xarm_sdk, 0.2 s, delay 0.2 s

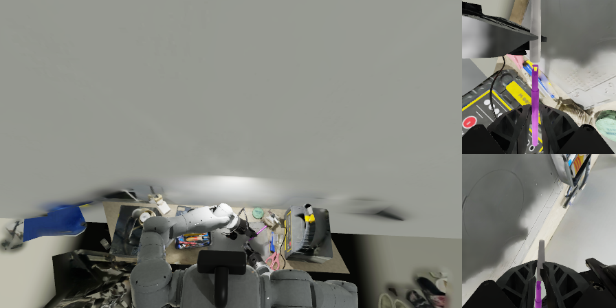R 235 -106 109, 74 37 -56, 35 49 79, 9. L 286 -150 121, -14 -69 -71, 68 46 -58, 7. Camera -27 -20 1485, 50 1 -87, 4 -100 1
right.set_servo_cartesian([235.0, -106.4, 108.5, 125.2, 13.6, 126.0])
right.set_gripper_position(94)
left.set_servo_cartesian([286.3, -150.1, 121.0, -140.7, 24.1, 142.5])
left.set_gripper_position(77)

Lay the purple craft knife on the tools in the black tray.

right.set_servo_cartesian([239.8, -112.0, 108.3, 125.0, 13.8, 125.7])
right.set_gripper_position(0)
left.set_servo_cartesian([286.8, -150.2, 121.2, -140.7, 24.1, 142.5])
left.set_gripper_position(0)
